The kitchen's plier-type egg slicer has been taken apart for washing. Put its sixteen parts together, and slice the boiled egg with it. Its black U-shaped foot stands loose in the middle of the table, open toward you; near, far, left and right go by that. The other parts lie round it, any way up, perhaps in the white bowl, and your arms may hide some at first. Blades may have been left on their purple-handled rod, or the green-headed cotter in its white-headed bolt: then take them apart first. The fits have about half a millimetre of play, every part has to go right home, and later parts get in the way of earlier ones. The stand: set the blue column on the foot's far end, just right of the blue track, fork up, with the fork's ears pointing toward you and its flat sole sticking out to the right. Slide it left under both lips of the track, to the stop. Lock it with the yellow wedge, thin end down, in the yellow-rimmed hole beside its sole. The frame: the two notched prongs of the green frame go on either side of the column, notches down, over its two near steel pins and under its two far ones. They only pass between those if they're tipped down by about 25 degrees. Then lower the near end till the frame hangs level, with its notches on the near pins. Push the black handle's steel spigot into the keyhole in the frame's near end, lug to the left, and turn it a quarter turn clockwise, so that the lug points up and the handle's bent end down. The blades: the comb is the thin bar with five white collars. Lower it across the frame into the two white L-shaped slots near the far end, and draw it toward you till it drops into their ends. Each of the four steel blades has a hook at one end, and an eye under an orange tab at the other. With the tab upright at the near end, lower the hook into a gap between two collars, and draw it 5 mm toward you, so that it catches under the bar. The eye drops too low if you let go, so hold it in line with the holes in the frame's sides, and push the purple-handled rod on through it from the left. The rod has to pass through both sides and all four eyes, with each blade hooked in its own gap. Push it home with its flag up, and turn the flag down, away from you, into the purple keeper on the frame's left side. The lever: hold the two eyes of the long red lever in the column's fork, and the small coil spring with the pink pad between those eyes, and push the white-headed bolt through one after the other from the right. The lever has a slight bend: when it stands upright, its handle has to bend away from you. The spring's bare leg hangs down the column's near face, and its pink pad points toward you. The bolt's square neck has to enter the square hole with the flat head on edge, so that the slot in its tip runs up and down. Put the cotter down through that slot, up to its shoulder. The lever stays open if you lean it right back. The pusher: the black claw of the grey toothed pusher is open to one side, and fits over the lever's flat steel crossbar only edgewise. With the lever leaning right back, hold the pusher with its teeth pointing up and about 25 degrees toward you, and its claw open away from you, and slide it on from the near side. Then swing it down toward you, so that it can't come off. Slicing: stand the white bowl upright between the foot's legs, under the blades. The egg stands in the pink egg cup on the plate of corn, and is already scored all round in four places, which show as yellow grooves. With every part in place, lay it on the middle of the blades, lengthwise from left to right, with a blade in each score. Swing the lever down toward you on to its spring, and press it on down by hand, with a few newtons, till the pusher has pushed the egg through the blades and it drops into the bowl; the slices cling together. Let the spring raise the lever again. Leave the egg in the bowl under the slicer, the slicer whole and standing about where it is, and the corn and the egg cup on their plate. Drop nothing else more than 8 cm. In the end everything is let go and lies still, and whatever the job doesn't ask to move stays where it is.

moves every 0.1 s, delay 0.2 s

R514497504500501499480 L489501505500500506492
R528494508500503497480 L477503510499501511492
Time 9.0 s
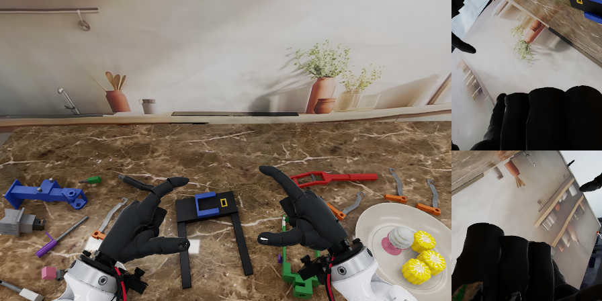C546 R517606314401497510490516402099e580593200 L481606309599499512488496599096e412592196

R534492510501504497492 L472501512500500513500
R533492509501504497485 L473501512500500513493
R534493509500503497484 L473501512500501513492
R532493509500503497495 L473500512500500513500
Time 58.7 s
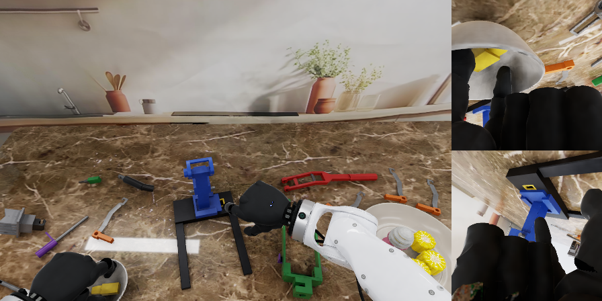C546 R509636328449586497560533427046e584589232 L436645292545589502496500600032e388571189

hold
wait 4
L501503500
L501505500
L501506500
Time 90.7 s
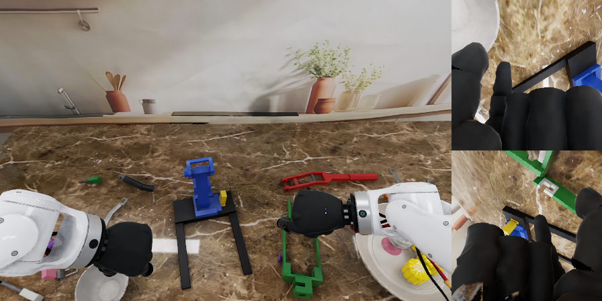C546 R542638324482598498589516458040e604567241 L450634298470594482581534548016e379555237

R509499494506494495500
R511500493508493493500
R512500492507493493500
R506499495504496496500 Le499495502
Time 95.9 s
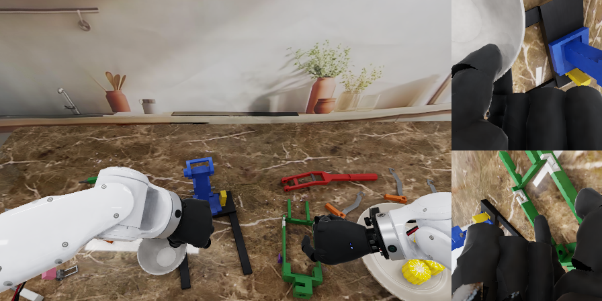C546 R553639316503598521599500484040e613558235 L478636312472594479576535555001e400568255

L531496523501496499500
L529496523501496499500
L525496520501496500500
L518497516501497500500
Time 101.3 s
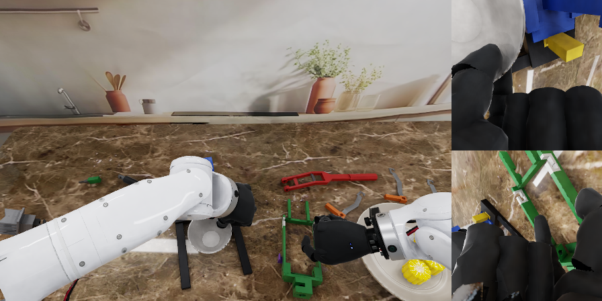C546 R553639316503598521599500484041e613558235 L501644326475594478570534563002e426573265

hold
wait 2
L499498503500500500508
L497495506500500500508
L502488504
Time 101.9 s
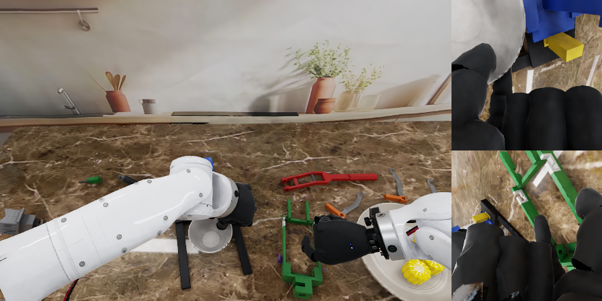C546 R553639316503598521599500484041e613558235 L501644326475594478570534563009e426573265

L508483500
L516477497
L520473496
L514481498
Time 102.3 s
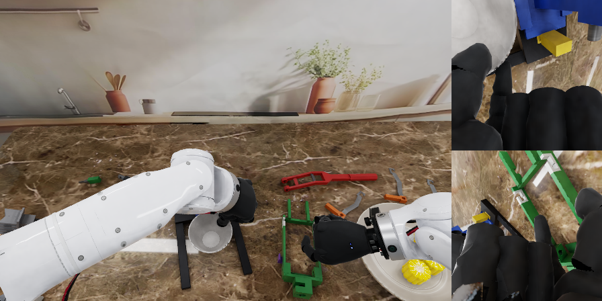C546 R553639316503598521599500484041e613558235 L502640326474594477569535563013e426572266

L506492501
hold
hold
hold
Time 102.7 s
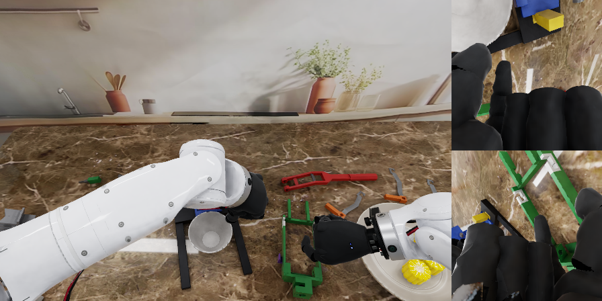C546 R553639316503598521599500484041e613558235 L506634326475594478570534563013e428572267

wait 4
R500500500500500500476
R501500500499500500476
R501500500499500500491
hold
hold
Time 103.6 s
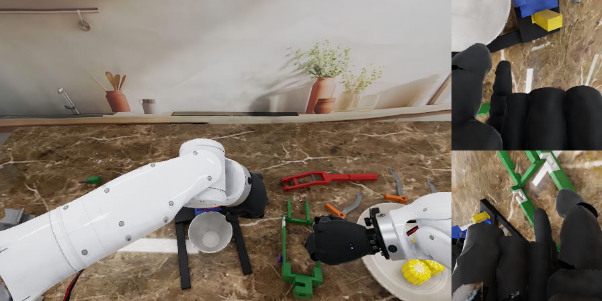C546 R553639316503598520599500484018e612558235 L506634326475594478570534563013e428572267

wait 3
R499510501
R499517501
R500519500499499500500
R501514500
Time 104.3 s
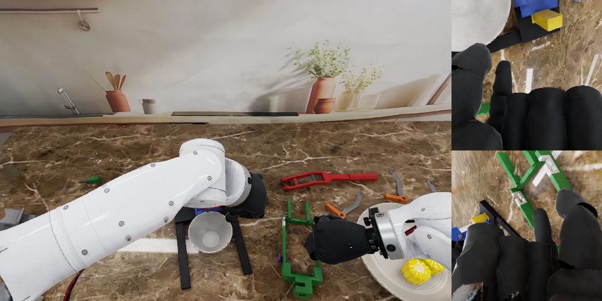C546 R553641316503598520599500484018e612559236 L506634326475594478570534563013e428572267

R501511501
R500509502
R500509501
R501508500
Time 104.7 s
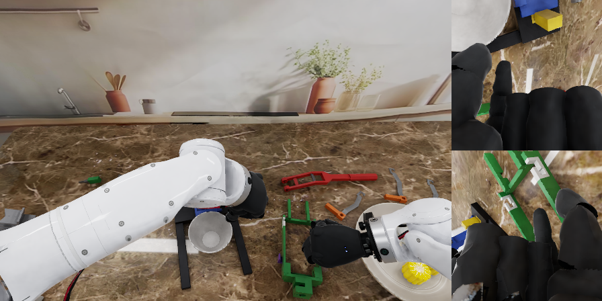C546 R553646317503598519599500485018e609562237 L506634326475594478570534563013e428572267

R501506500
R500506498500500500490
R499507496500500500490
R499506496500500500490
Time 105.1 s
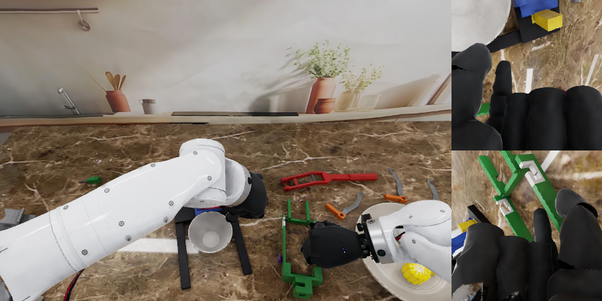C546 R553649317503598519599500485015e608563238 L506634326475594478570534563013e428572267

R500504497500500499495
R500502499
R500502498
R501502498
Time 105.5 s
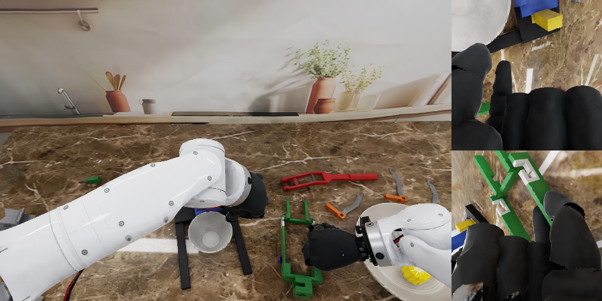C546 R553650317503598519599500485003e608564238 L506634326475594478570534563013e428572267

R501502498
R501502498
R501502498
R501502498
R501502498
R501502498
R501502499
R501502499 L483484501501502502500
R501502499 L467468502502504504500
R501502499 L459459506504505505505
R501502499 L461459504504506504505
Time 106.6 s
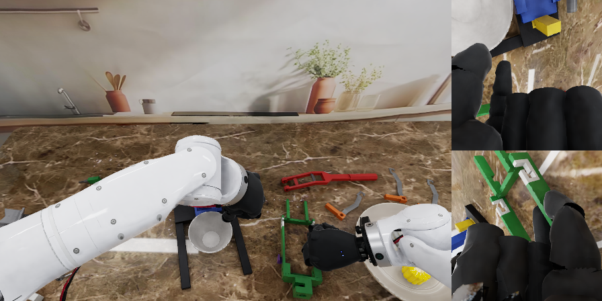C546 R552650316503598520599500485003e608564238 L502630325472593478570535562013e424570267

R501502499 L460459503505507504506
R501502499 L459460503505508505500
R501502499 L461465503506512506507
R501502499 L463471504507515506506
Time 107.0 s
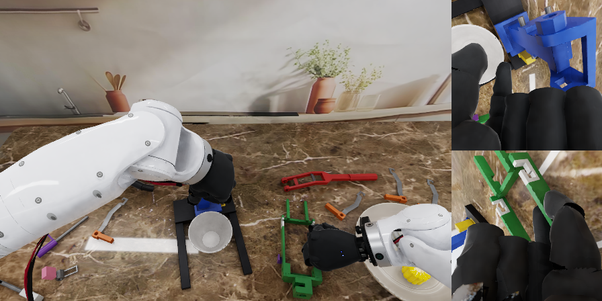C546 R552650316503598520599500485003e608564238 L485615327464592485573537557019e411563266

R501502499 L470481502507517504507
R501502499 L476489502507517502505e473475492
R501502499 L479494500505517500507e473473491
R501502499 L477495500505518501506
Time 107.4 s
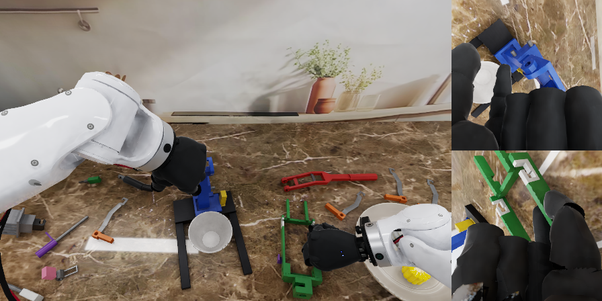C546 R552650316503598520599500485003e608564238 L472604328457590503582537543027e399556263

R501502499 L478496499505518498507
R501502499 L479496499505517496505
R501502499 L478497499505516495507e478473484
R501502499 L480496499505516493505e480473485
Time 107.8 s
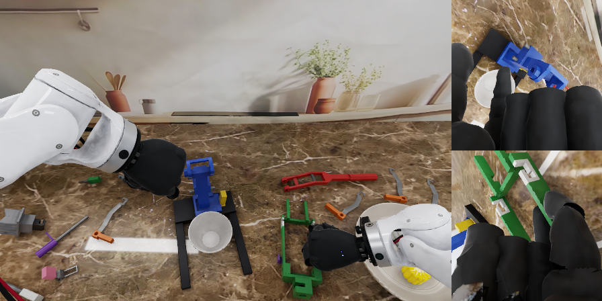C546 R552650316503598520599500485003e608564238 L463602329463590522592532523034e389547258

R501502499 L476497500506515493505
R501502499 L476498501506515492500
R501502499 L478499501506514492500
R501502499 L478499501507513491500
